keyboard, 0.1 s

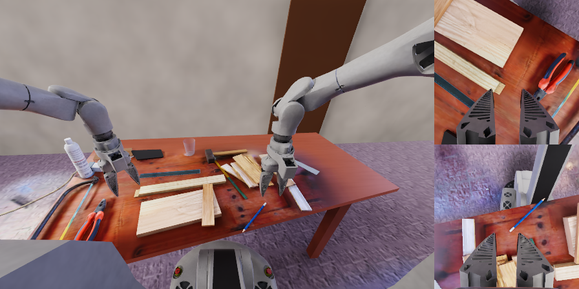R 215 493 455, 1 100 -3, -100 1 -5, 60. L -378 491 484, 2 100 2, -71 3 -70, 77. Base. Camera 562, 0 51 86, 100 1 0

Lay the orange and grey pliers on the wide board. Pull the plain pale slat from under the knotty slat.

R> d14 w1 z2 L> a8 s9 e3 z2
